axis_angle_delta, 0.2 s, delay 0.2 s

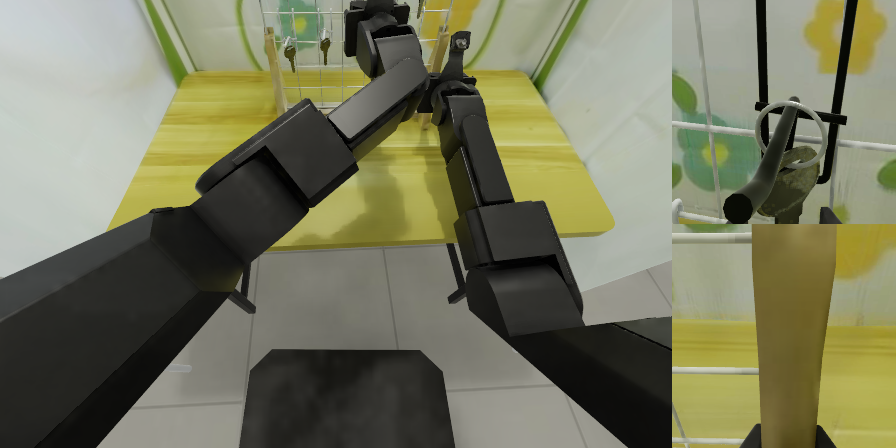R 786 -185 104, 97 1 -26, 1 -100 0, 18. L 791 -18 239, 98 22 0, 22 -98 0, 27. Base. Camera 217 23 465, 50 1 -87, 1 -100 -1

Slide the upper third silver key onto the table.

right position: 0.0 0.0 0.0; rotation: 0.99 0.12 -0.06 0.1; gripper: 1.3
left gripper: 1.2
